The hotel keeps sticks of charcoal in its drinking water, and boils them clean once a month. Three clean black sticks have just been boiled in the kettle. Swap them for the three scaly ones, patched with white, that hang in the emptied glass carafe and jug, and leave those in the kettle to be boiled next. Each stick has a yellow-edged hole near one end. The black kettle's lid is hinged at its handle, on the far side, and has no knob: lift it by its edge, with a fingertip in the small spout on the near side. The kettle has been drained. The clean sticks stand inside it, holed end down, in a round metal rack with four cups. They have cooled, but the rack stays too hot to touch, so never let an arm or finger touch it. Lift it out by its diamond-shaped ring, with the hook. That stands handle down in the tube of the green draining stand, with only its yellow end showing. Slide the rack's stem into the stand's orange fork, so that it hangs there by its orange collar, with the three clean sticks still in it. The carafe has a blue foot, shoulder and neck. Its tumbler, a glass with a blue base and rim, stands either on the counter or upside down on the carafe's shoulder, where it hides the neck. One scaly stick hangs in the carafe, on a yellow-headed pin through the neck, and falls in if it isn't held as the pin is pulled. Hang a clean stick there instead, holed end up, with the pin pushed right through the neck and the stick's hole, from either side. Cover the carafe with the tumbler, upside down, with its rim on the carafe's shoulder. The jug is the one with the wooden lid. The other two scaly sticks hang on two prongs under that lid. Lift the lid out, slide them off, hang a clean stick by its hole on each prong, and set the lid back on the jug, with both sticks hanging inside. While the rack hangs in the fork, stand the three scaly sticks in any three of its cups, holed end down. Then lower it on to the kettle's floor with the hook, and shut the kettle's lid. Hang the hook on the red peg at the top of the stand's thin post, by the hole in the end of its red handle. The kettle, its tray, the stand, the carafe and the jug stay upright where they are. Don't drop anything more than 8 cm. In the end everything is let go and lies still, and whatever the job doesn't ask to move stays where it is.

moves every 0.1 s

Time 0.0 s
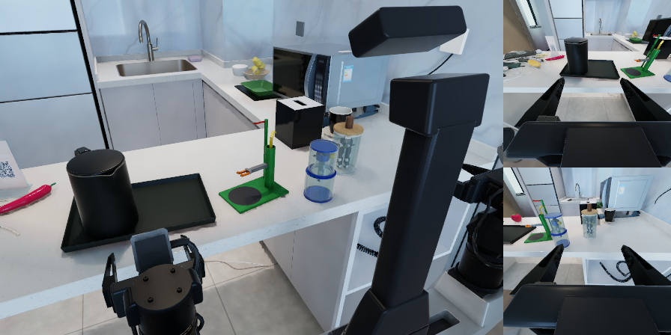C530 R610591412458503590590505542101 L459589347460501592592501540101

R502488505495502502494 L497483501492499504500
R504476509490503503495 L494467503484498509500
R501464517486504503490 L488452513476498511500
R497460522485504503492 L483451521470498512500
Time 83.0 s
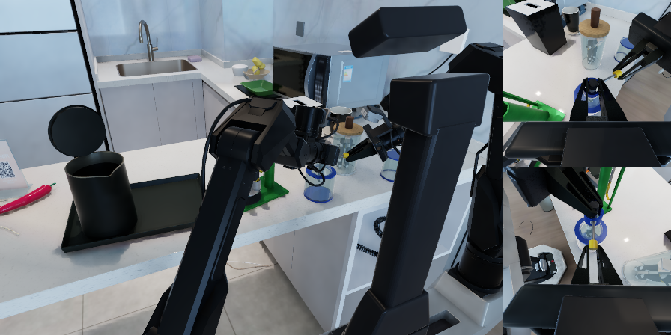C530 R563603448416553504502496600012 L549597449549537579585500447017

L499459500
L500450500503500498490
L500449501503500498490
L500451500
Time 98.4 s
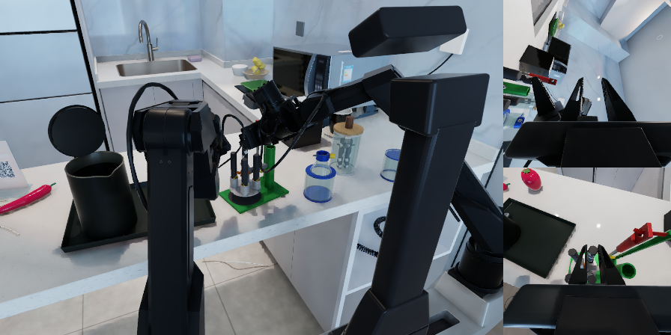C530 R494595453445555563575500566017 L476570441497485599453413485032

R501512503
R501511503
R501509503
R501509503
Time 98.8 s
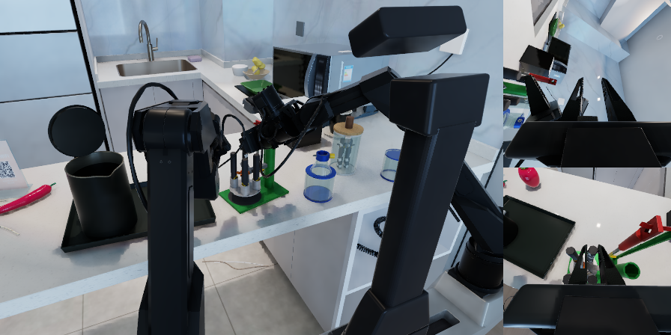C530 R494597453445555563575500566017 L476570441497485599453413485032

R501510503
R501510503
R501508503
R501505503
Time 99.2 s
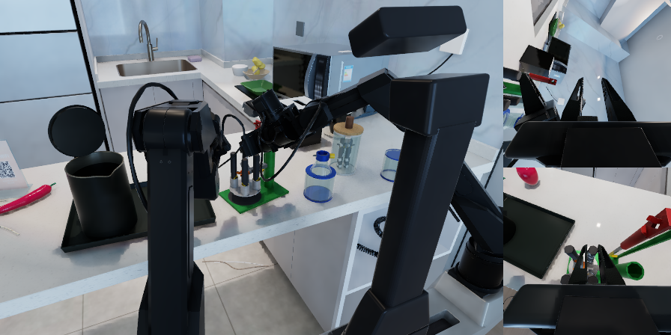C530 R494599453445555563575500566017 L476570441497485599453413485032

R501503503
R501503503
R501503503
R501502502
R501502502
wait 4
R500500500500500499514
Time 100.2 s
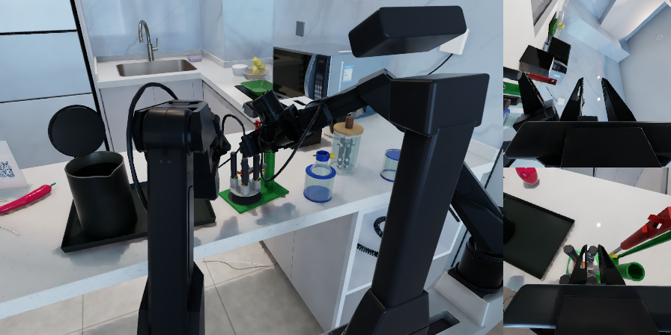C530 R494600454445556563575500566018 L476570441497485599453413485032

R500500500500500499509
R500500500500500500506
hold
R500498499
hold
R500491498
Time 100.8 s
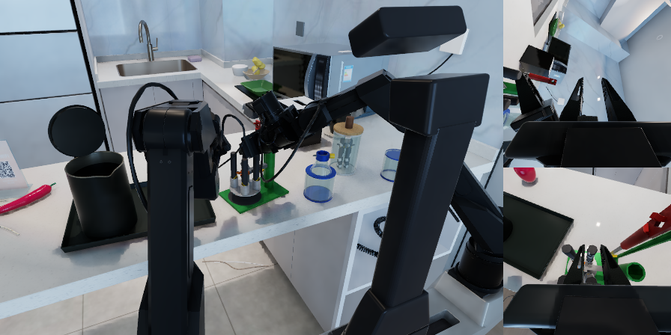C530 R494601454446556563575499566026 L476570441497485599453413485032

R500483497
R504474494504500505500
R508470491508499509500
R515483482512497511500
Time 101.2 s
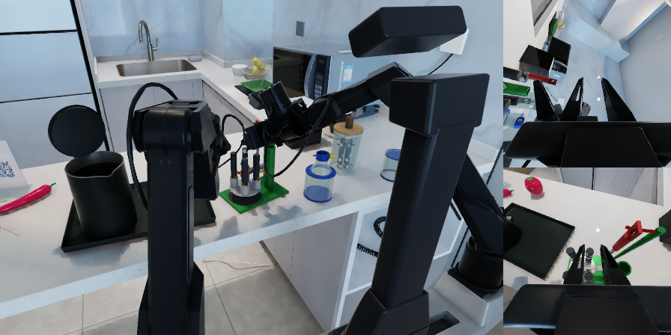C530 R496591452441546567575500566026 L476570441497485599453413485032

R520497477514497513500
R521510473512497512504
R519515474509496509500
R513513480506497506500
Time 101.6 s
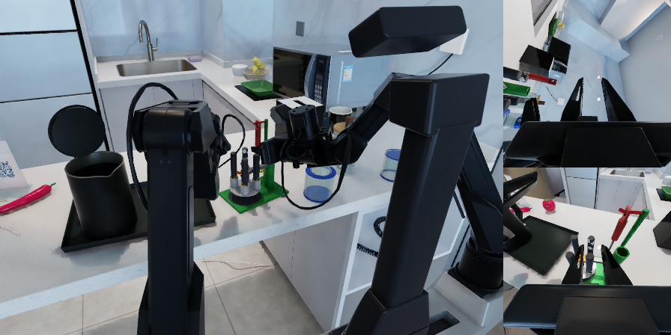C530 R503594444433525570572501569029 L476570441497485599453413485032

R509508486504498504500
R504503493502499502500
R501503496
R500501498
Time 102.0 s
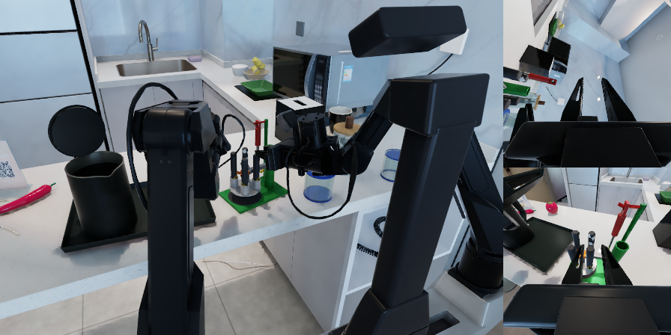C530 R505594442432521570572501570029 L476570441497485599453413485032

R499500498
R499500498
R499500498
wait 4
R496504505
R491507509
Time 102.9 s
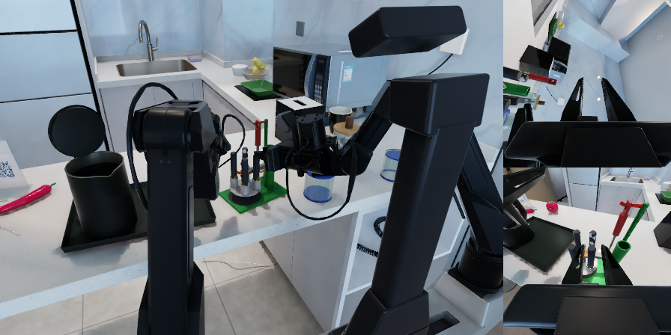C530 R503595442432521570572501570029 L476570441497485599453413485032

R491512510501500500500
R493514509
R497513506
R499509504
